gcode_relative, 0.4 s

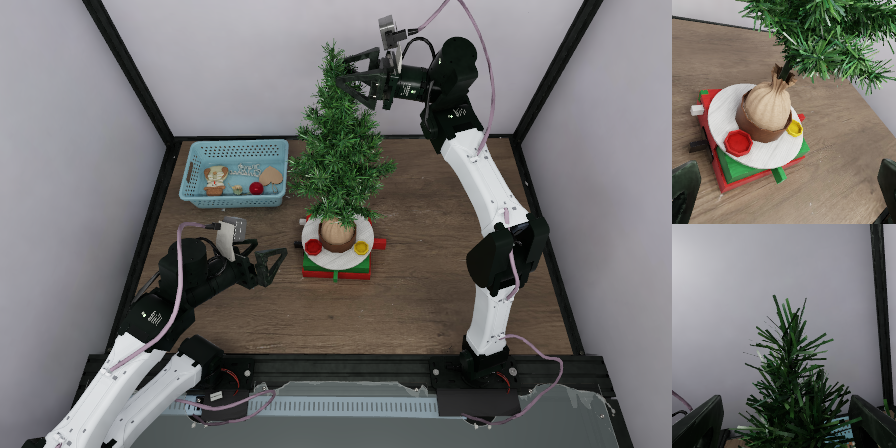R 408 -12 519, 6 99 15, 98 -2 -22, 67. L 196 148 267, 67 -65 -36, -48 -75 46, 94. Camera -168 -8 952, 52 2 -85, 0 -100 -2

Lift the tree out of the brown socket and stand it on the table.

T1 G91 G1 X-0.5 Y0.5 Z-0.2 A0.0 B0.0 C0.0 S65.7
